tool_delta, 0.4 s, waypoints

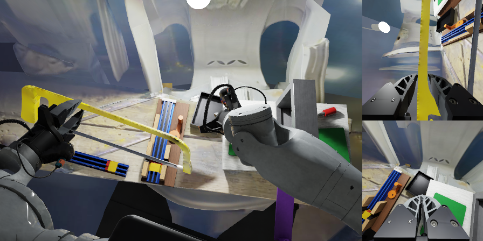R 104 860 267, -12 90 43, 97 0 25, 0. L -239 795 272, 48 43 77, -3 88 -47, 24. Camera 992, 0 96 29, 100 0 0

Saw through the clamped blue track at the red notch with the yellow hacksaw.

R500500500 L442497523477501498476
